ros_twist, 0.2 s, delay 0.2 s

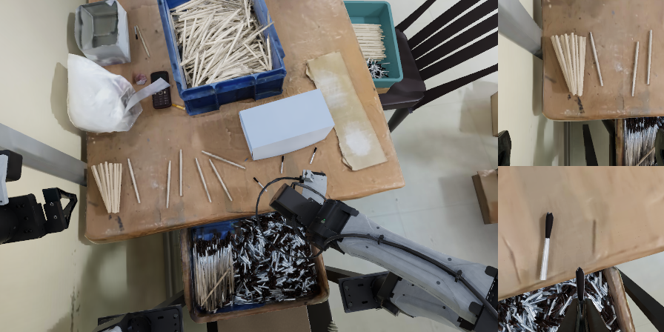R 232 -145 45, 32 -10 -94, -27 -96 1, 4. L 276 359 295, 45 -1 -89, 1 -100 1, 98. Camera 150 12 760, 29 -4 -96, -15 -99 0

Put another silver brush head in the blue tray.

right_twist: {linear: {x: -0.073, y: 0.071, z: -0.002}, angular: {x: -0.01, y: -0.03, z: 0.24}}
right_gripper: {position: 0.000}
left_twist: {linear: {x: 0.000, y: 0.000, z: 0.000}, angular: {x: 0.00, y: 0.00, z: 0.00}}
left_gripper: {position: 0.098}
